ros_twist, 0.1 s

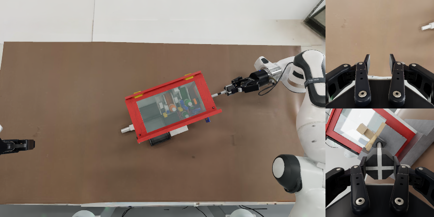R 651 -302 113, -35 94 -2, 53 18 -83, 45. L 420 419 344, 0 1 -100, 7 -100 -1, 40. Camera 451 20 890, 14 -2 -99, 0 -100 2

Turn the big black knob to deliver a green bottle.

right_twist: {linear: {x: -0.010, y: 0.026, z: 0.000}, angular: {x: 0.00, y: 0.00, z: 0.00}}
right_gripper: {position: 0.005}
left_twist: {linear: {x: 0.000, y: 0.000, z: 0.000}, angular: {x: 0.00, y: 0.00, z: 0.00}}
left_gripper: {position: 0.040}
